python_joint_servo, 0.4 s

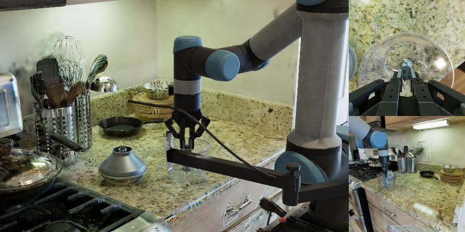R joints -187 -90 127 -127 -90 34, 426 79 94, 0 0 -100, -66 -75 0, 12. Camera -476 1146 620, 63 -71 -30, -75 -66 0
arm.servo_j([-3.272, -1.576, 2.219, -2.215, -1.571, 0.595])
arm.gripper.move(0.012)

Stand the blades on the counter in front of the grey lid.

arm.servo_j([-3.272, -1.601, 2.203, -2.174, -1.571, 0.595])
arm.gripper.move(0.000)
